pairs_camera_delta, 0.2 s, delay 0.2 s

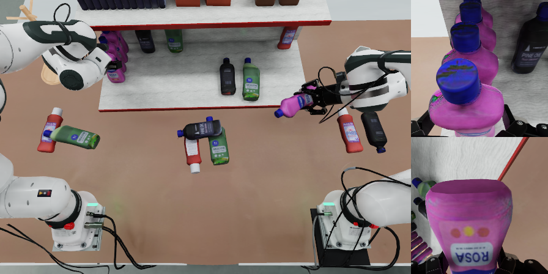R 382 -148 1010, -64 6 76, 39 88 27, 64. L -433 -331 1091, -2 -43 90, 100 -2 1, 88. Camera 1044, 0 -36 -93

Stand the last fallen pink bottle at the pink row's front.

R: position x=-72 y=-28 z=+3 rotation rx=+6.1 ry=-5.9 rz=-0.5 grip=-40 | L: position x=+16 y=+35 z=-51 rotation rx=+2.1 ry=-6.7 rz=+3.7 grip=+1
